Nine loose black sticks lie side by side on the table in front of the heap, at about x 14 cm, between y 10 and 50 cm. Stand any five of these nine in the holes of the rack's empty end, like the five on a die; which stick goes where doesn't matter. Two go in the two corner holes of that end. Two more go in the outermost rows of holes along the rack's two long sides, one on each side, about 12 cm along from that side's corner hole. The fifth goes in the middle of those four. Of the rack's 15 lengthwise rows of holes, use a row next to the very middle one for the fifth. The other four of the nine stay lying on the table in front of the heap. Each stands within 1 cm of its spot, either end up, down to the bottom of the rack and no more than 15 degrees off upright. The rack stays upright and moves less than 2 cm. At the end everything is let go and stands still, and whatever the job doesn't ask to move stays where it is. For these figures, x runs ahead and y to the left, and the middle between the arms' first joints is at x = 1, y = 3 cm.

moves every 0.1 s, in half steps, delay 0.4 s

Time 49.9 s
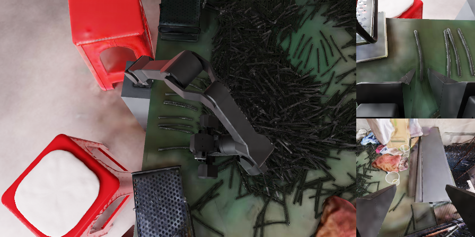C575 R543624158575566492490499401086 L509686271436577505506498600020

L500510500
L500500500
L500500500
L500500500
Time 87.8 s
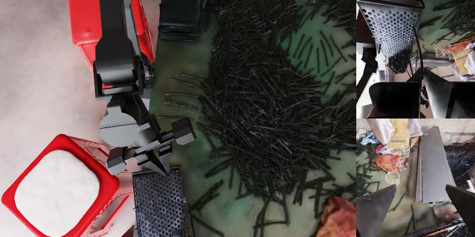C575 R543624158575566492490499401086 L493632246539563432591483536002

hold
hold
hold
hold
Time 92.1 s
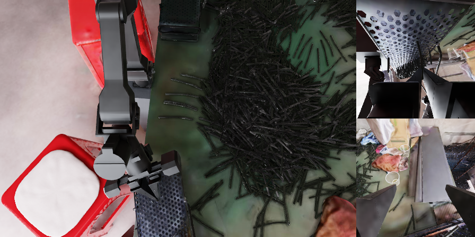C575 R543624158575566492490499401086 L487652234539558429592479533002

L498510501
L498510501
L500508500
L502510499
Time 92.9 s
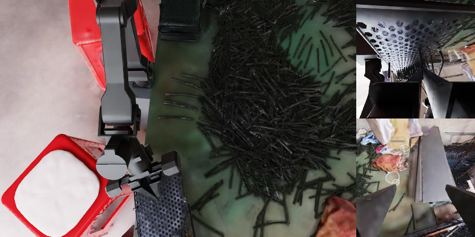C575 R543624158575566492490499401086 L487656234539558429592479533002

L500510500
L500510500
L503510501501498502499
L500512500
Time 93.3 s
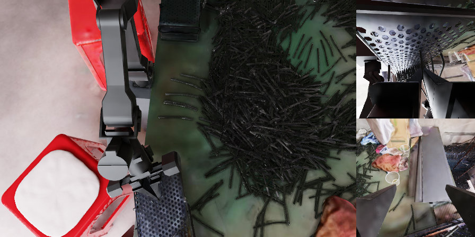C575 R543624158575566492490499401086 L487657234539559429592480534002

L500510500
L500506500
hold
hold
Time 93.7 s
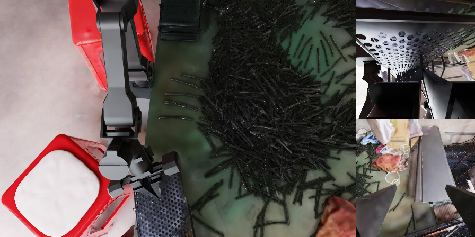C575 R543624158575566492490499401086 L487659234540559429592480535002

hold
hold
L502500499498500501514
L500502500500500500510
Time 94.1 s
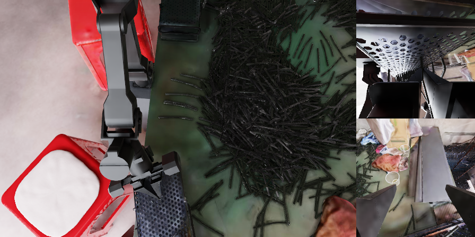C575 R543624158575566492490499401086 L487660234540559430592480535002

L501502502500500500508
L500498500500500500495
hold
hold
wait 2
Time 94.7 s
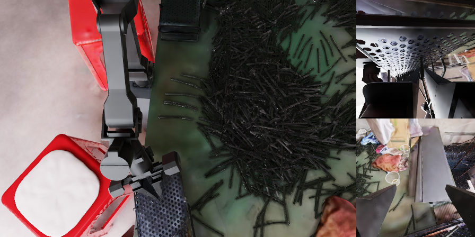C575 R543624158575566492490499401086 L487660234540559430591481535010

L501484504
L502466506
L507442519501498504500
L512428532503496507500
L518428547507492512500
L521434554510490515500
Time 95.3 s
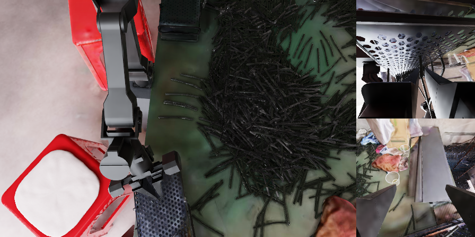C575 R543624158575566492490499401086 L488658235540559430591481536010

L524442561510490515518
L525444563510490515518
L515466539506494509507
L505488513
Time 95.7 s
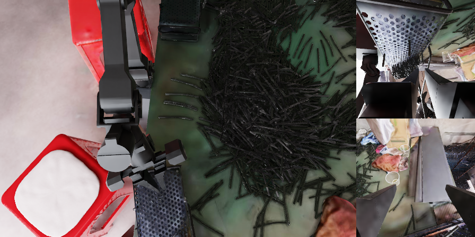C575 R543624158575566492490499401086 L490645241539564433591485539010

hold
hold
L508512503505496502500
L526542511519490510500
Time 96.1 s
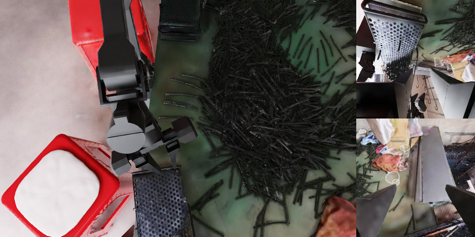C575 R543624158575566492490499401086 L494636251537570439590490543029

L546580525535480523500
L563614546549470537500
L567632572557460551500
L560638599561450562500
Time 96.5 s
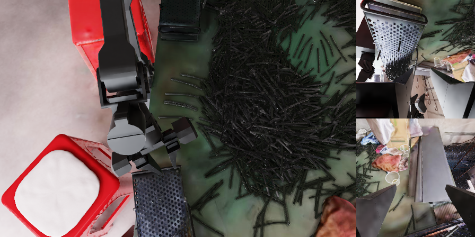C575 R543624158575566492490499401086 L495638251537572442589490544028

L545628615560442571500
L524608622554436578500
L506582618546434579500
L493556602537436573500
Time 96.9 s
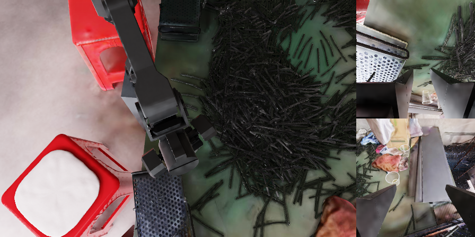C575 R543624158575566492490499401086 L507661263523595478579495561028

L486536579528442564500
L486520553519454548500
L492510529512472530500
L497504510504490511500
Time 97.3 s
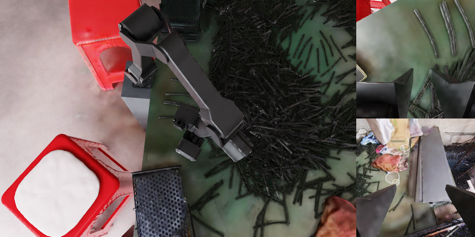C575 R543624158575566492490499401086 L511681286472595513545501589028

hold
hold
hold
hold
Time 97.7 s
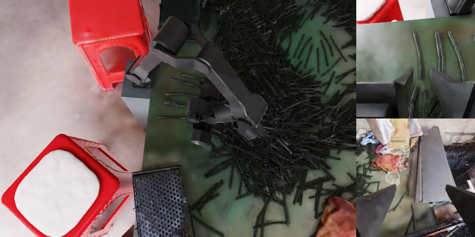C575 R543624158575566492490499401086 L509684296442581512519499598028

L500502500500498500492
L500506500500498500492
L498508501
L500510500
L500510500
L500510500
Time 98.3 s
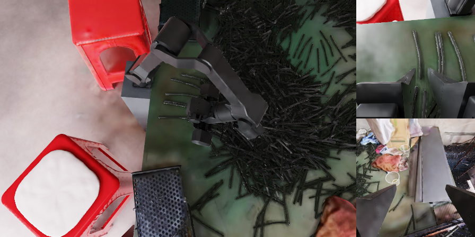C575 R543624158575566492490499401086 L509685296442581512518499598020

L500510500
L500510500
L500510500
L500508500
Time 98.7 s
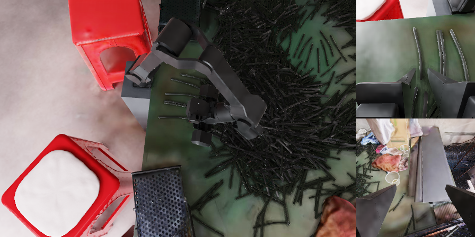C575 R543624158575566492490499401086 L509686296442581511518499598020

L500500500
L500500500
L500500500
hold
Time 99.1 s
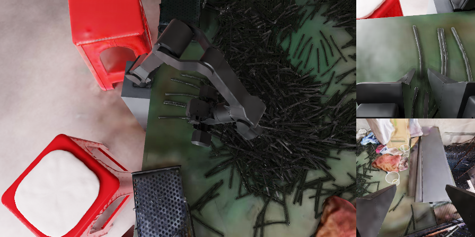C575 R543624158575566492490499401086 L509688296442581511518499598020

L502500499500500500480
L502498499499500498480
L503500501500500500493
hold
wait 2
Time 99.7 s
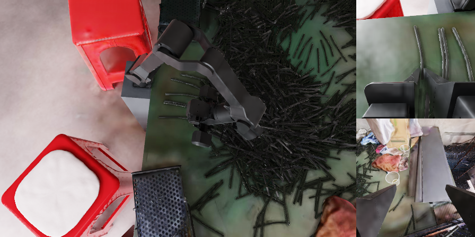C575 R543624158575566492490499401086 L509688295442581511518500598004

hold
L498476494499502496498
L496456489498504494498
L495444481489510483498
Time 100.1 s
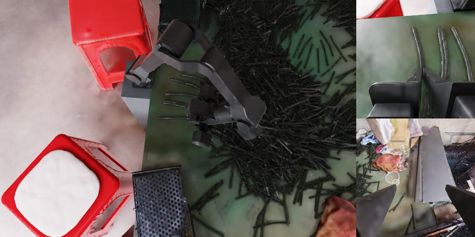C575 R543624158575566492490499401086 L509688295442581511518500598002

L494446479483514474498
L494450479481518469498
L494454479483520468498
L496454478481520469498
L493454477481520469498
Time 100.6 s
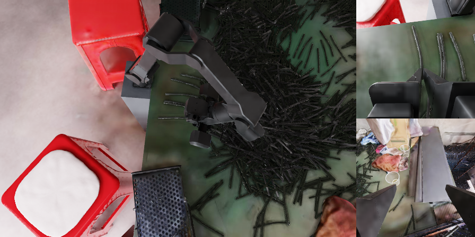C575 R543624158575566492490499401086 L509680293449585509522503597002

L493454477481518469498
L492454475483518468498
L495454476481518469498
L495456476481520469498
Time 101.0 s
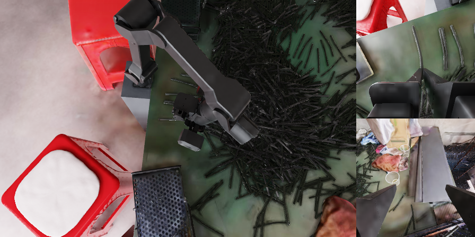C575 R543624158575566492490499401086 L508670288470595503536508593002

L495456476481520469498
L492454475483520468498
L492454475483518468498
L492454475481518469498
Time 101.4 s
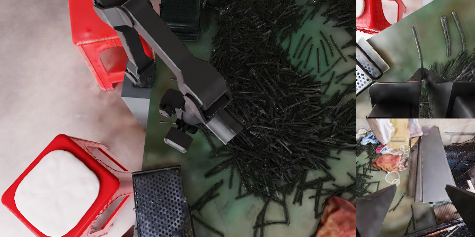C575 R543624158575566492490499401086 L507661283491599493550510586002

L492454475482520471498
L492454475482520471498
L492452475481520469498
L492454475481518469498
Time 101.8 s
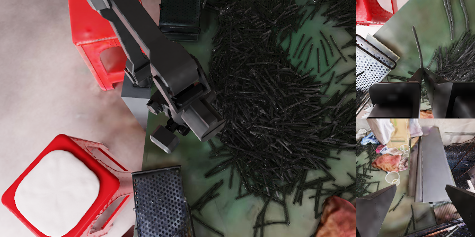C575 R543624158575566492490499401086 L505652278512597481563508577002

L492454475483518468498
L492454473483520468498
L492454473483520468498
L494454474481518469498
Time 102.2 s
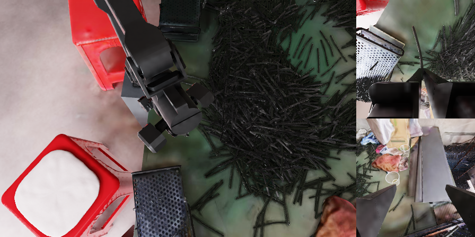C575 R543624158575566492490499401086 L504643273528590466574503567002

L492454475481518469498
L492454473481520469498
L494472485490512480498
L497492497497504493498
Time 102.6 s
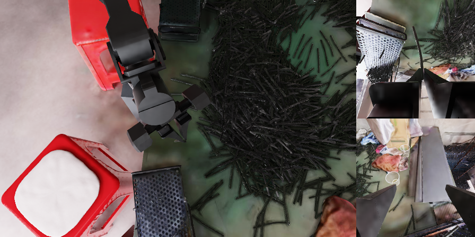C575 R543624158575566492490499401086 L503634267541577451582493557002

hold
hold
hold
hold
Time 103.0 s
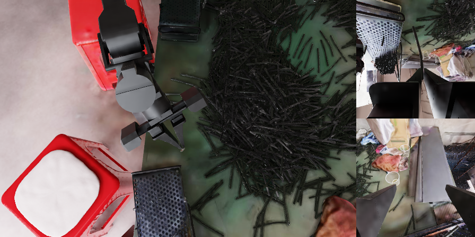C575 R543624158575566492490499401086 L502626263547563439586483549002

L498506490
L495518470499504496498
L488538449497506493498
L481548441496506491498
L479546448497506493498
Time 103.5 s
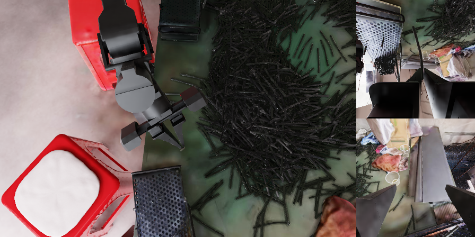C575 R543624158575566492490499401086 L502627263547563439586483549002

L484532465498504494498
L492514486
L497504497
L500500500
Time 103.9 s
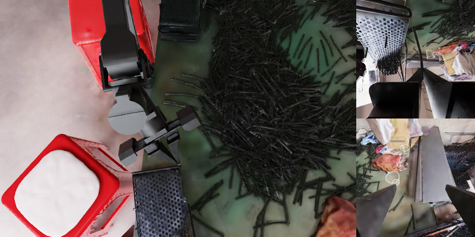C575 R543624158575566492490499401086 L499634254548560436587480546002

hold
hold
L500502500
L500508500
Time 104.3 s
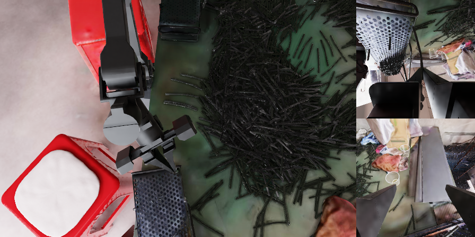C575 R543624158575566492490499401086 L497637251548559435587479545002

L501512502
L501510502
L500510500
L500510500
L500510500
L500510500
L500506500502502499498
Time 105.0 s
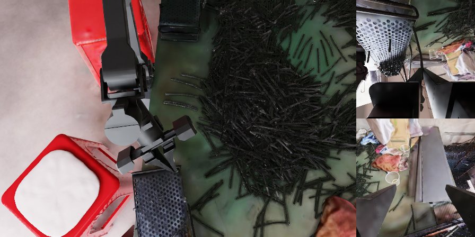C575 R543624158575566492490499401086 L497639251548559435587479545002

L500506500
L500508500
L500510500
L500510500
